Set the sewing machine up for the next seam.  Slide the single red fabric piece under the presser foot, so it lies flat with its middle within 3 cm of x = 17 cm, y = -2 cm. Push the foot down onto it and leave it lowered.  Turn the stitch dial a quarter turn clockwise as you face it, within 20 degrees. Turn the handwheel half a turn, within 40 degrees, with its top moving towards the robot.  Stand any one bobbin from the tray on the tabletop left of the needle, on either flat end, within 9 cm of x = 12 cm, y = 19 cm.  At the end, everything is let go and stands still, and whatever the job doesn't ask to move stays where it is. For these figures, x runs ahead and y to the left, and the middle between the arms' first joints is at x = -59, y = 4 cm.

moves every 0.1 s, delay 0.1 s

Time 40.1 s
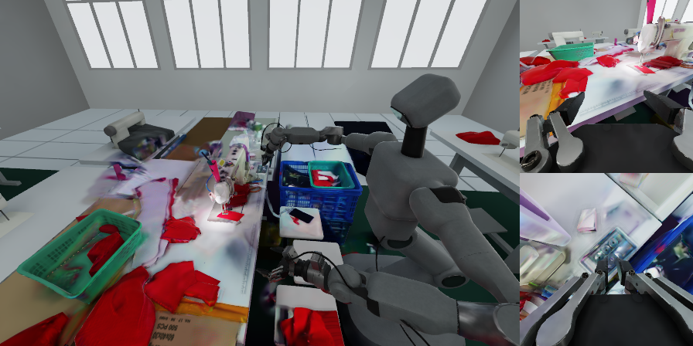C531 R502691584474591533578500562018e614628568 L499674384419531549552500586100e634625300

R489499464500494500490e491490498
R489498466501494500490
R489499465500494500490
R491500464500494500490
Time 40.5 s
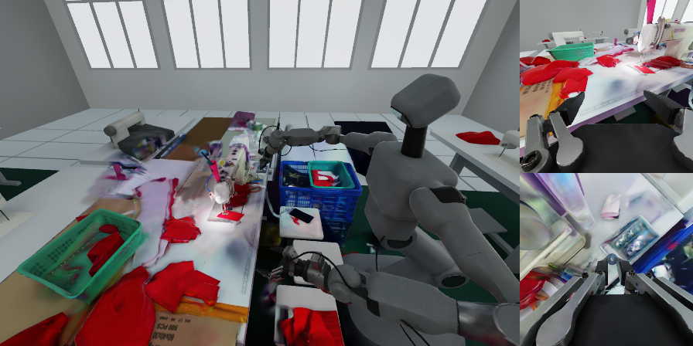C531 R498691569471591531573500568018e610627566 L499674384419531549552500586100e634625300

R492499465500494500490
R493500463500493500490e491491497
R494500463500493500490e491489498
R495499465501492500490
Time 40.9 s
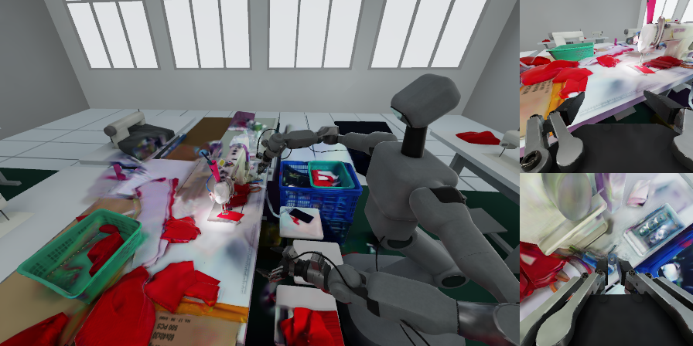C531 R496691556469591529567500574018e606626564 L499674384419531549552500586100e634626300

R495499463500492500490
R495499463500492500490
R495499463500492500490
R496500463500492500490e489491495
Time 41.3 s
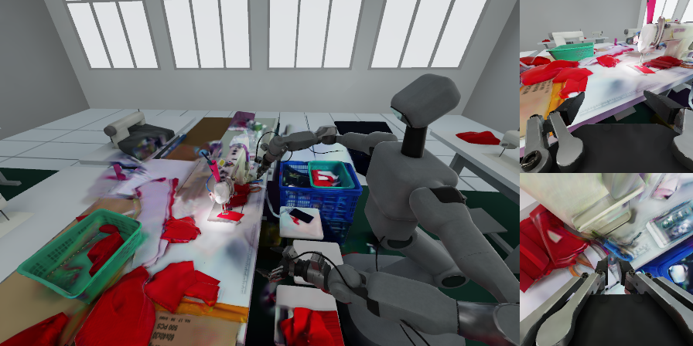C531 R493691541466591525559500581018e603625562 L499674384419531549552500586100e634626300

R496500464500493500490e489488495
R496498465501493500490
R496499463500492500490
R496499463500492500490
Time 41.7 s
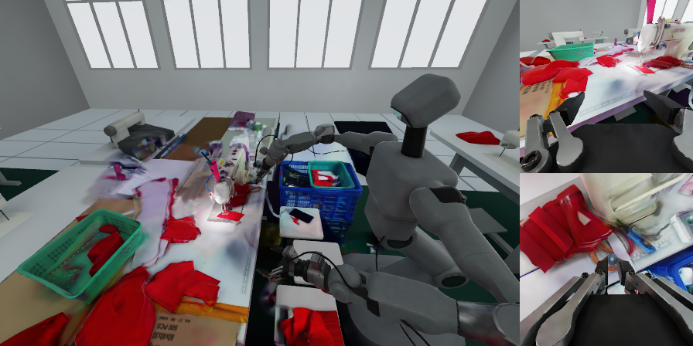C531 R492691529464591522551500586018e598622560 L499674384419531549552500586100e634626300

R496499464500492500490
R496499463500492500490e486490491
R496500465500493500490e486487490
R495499466501493500490
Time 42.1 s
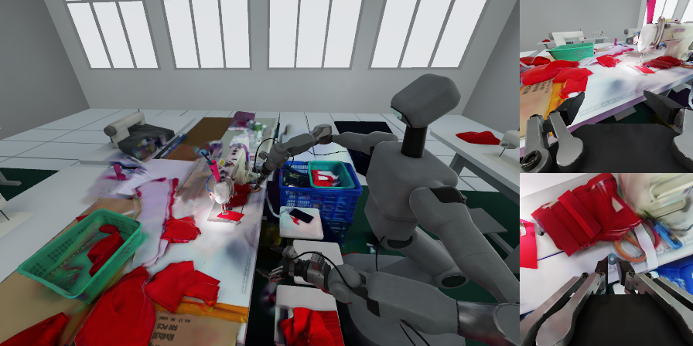C531 R491691514462591517542500591018e593621556 L499674384419531549552500586100e634626300

R496499464500492500490
R496499464500492500490
R496500465500493500490
R495500464500492500490e485490486
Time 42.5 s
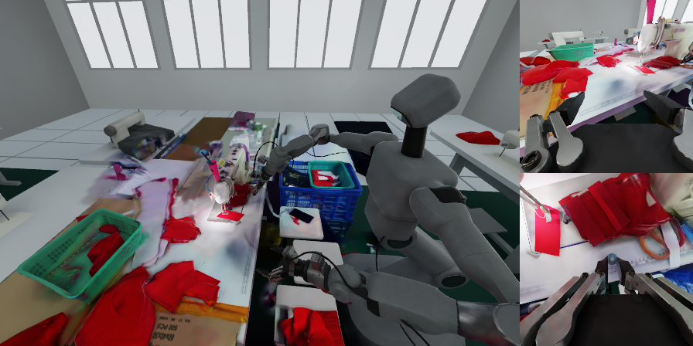C531 R489691500460591513532500595018e588620552 L499674384419531549552500586100e634626300

R495500465500492501490e485488486
R494499467501492501490
R494501466501492500490
R493501466500492500490
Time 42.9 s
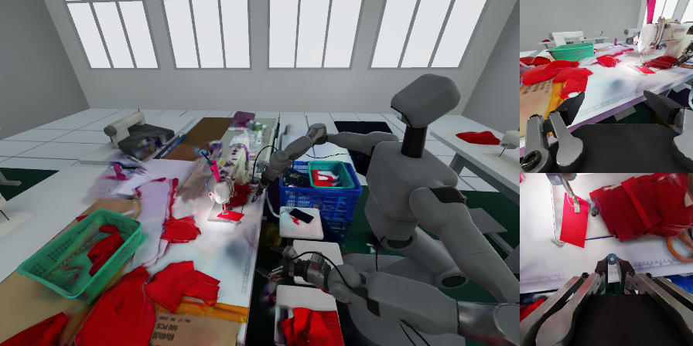C531 R487692483459591508520500598018e581617545 L499674384419531549552500586100e634626300

R492501467500491500490
R492501467500491500490e486492482
R492502466500491500490e485490480
R492501467501491500490
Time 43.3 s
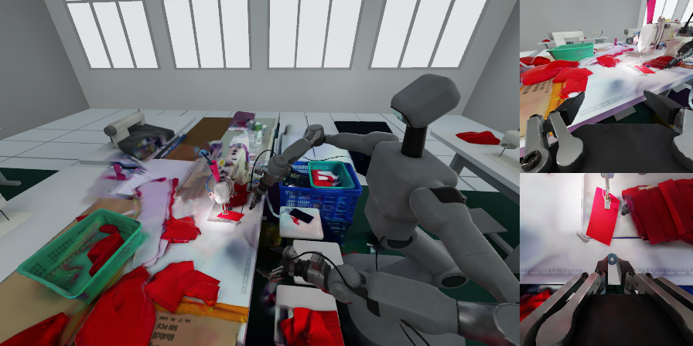C531 R484692471458591503508501600018e576616539 L499674384419531549552500586100e634626300

R492502468501492500490
R492501467500492500490
R492502467500491500490
R491502467500491500490
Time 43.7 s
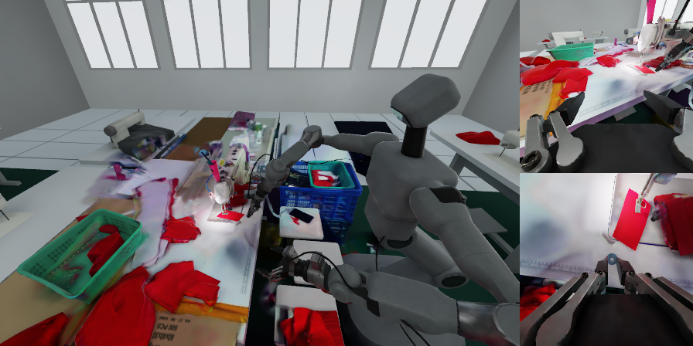C531 R482693457458591498496500600018e571615530 L499674384419531549552500586100e634626300

R492502467501492500490e488490476
R492502467501492500490e489488475
R491501468501491501490
R491503470500492501490
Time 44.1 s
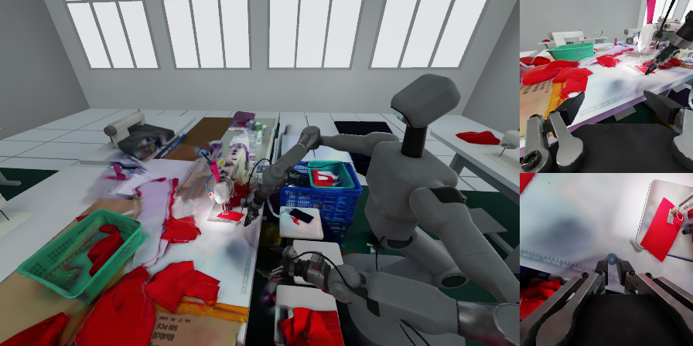C531 R478693440458591492481500598018e566612519 L499674384419531549552500586100e634626300

R492504471500493500490
R496504483500496499490e494488482
R496506486500498500490e495486483
R492506489501498501490
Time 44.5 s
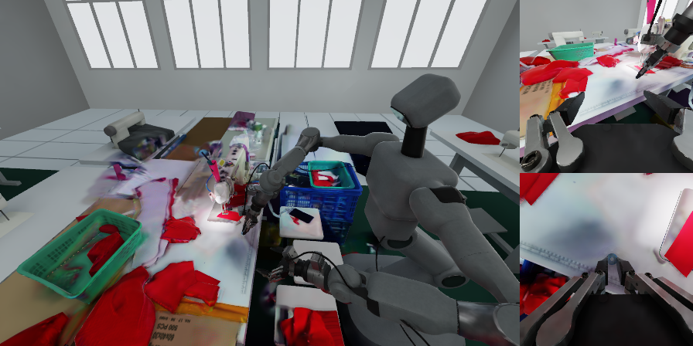C531 R476695431459591488474501597018e564611511 L499674384419531549552500586100e634626300

R495507486
R496508490
R497510493e497495487
R499509493e498493488
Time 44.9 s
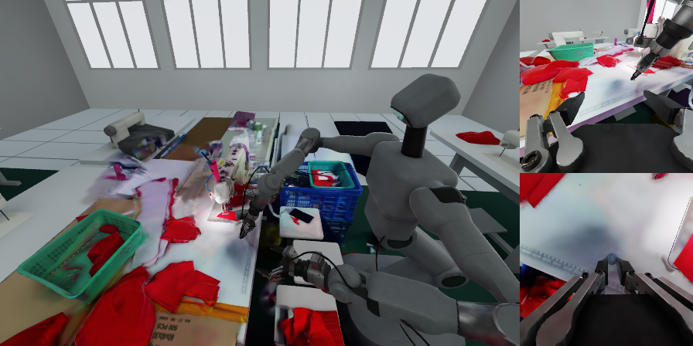C531 R475698426459590488472501596018e563610507 L499674384419531549552500586100e634626300

R497505497
R497503498
R498504498
R499507498
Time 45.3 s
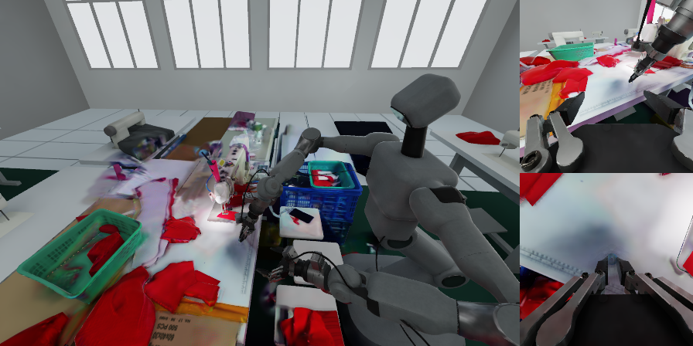C531 R474700425459590488472500596018e562608503 L499674384419531549552500586100e634626300

R500509497e499496493
R500507497e499495493
R499502500
hold
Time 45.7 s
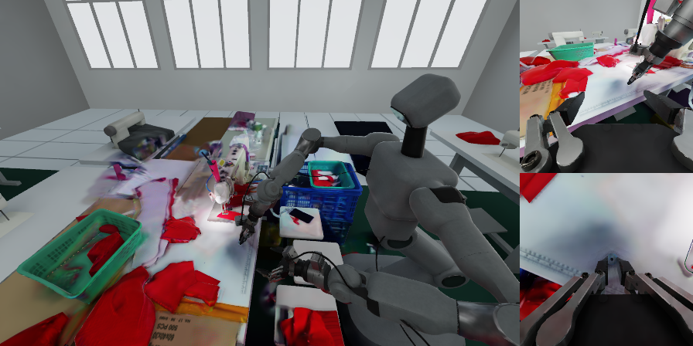C531 R474702424459590488472500596018e562608502 L499674384419531549552500586100e634626300

hold
hold
R500501501501499500517
R500501501501499500517
R500501500500500500514
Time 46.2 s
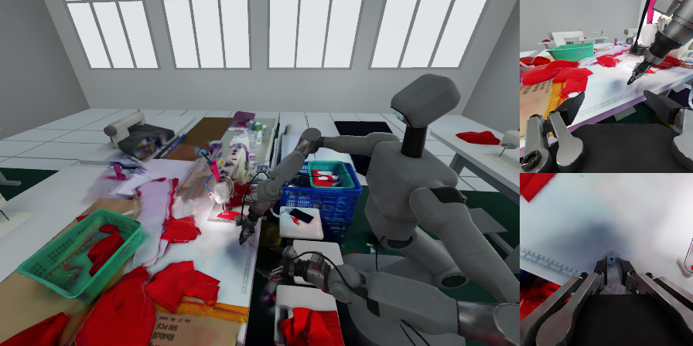C531 R474702424459591488472500596025e562608501 L499674384419531549552500586100e634626300

hold
hold
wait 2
R506487502500500500509
R512474505500500500509
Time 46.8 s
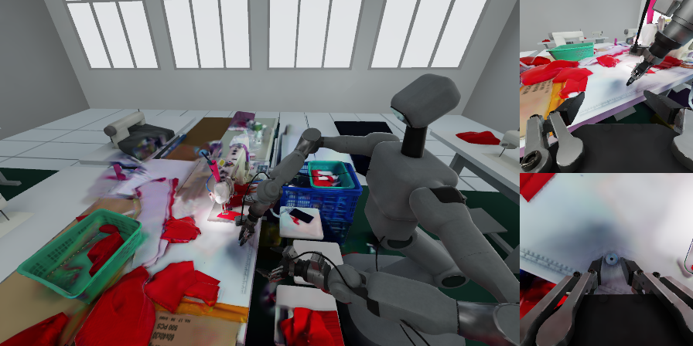C531 R475702425460591489472500596036e562606503 L499674384419531549552500586100e634626300

R515466507500499501519
R518468507500499501515
R522472509500499500524
R523473511499499500517
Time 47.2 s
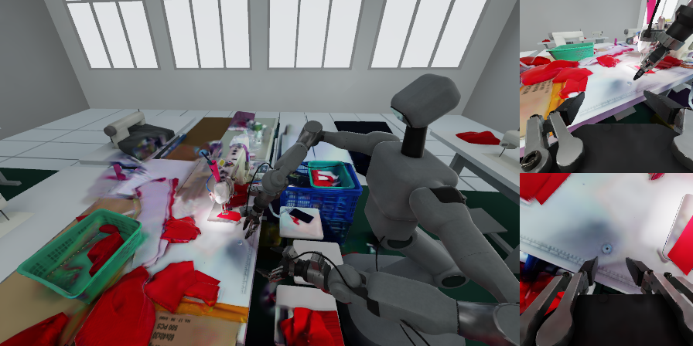C531 R481691428459591489472499596056e564600510 L499674384419531549552500586100e634626300

R523474513499499500526
R524475513500499500518
R515484506500499501511
R506493500
